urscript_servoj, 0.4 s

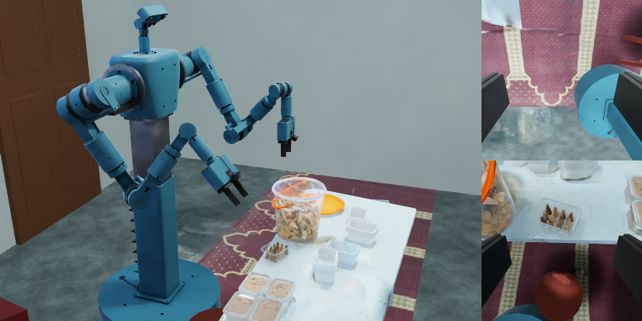R joints 116 -104 50 110 -22 -106 -150, 482 -228 215, 67 -1 -74, 1 -100 2, 72. L joints -118 -88 106 -109 -14 132 -22, 472 409 176, 4 -3 -100, -2 -100 3, 72. Camera 1042 -1734 939, -33 88 -34, 94 35 0
servoj([2.0274, -1.8228, 0.8765, 1.9178, -0.3876, -1.8441, -2.6140]) # right
rq_move(0) # right
servoj([-2.0590, -1.5392, 1.8475, -1.9047, -0.2448, 2.3100, -0.3839]) # left
rq_move(0) # left

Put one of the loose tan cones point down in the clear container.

servoj([2.4135, -2.0076, 0.9347, 1.4955, -0.1472, -2.0233, -2.4629]) # right
